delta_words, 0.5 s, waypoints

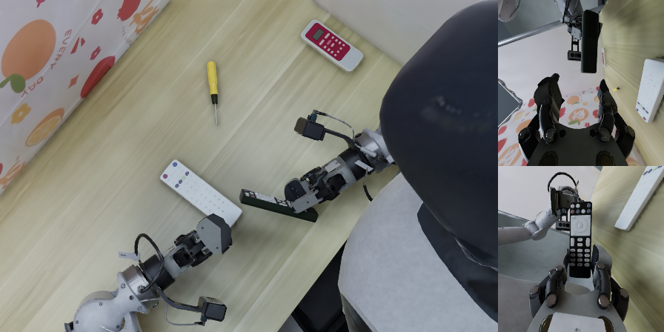R 79 1080 180, -84 10 -54, -15 90 40, 41. L -49 1040 135, 79 4 61, -18 97 16, 66. Camera 1206, 0 97 22, 100 0 0

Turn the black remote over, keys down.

R left 3 up 7 near 13 tipnear 10 ccw 3 tipleft 5 close 19 L right 8 down 1 away 2 tipaway 3 cw 5 tipleft 5
